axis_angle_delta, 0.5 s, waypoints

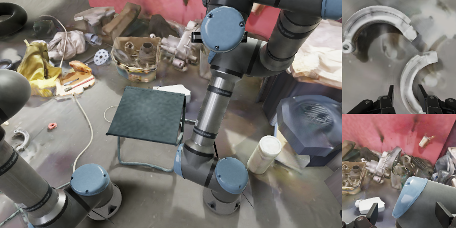R 271 -177 561, 79 -21 -58, -18 -98 11, 88. L 228 735 37, 0 0 -100, -97 -26 0, 41. Camera -341 -3 971, 63 -4 -78, -4 -100 2

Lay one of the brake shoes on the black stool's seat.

left position: -0.1 -0.1 -1.1; rotation: -0.57 0.50 -0.65 0.2; gripper: 4.2
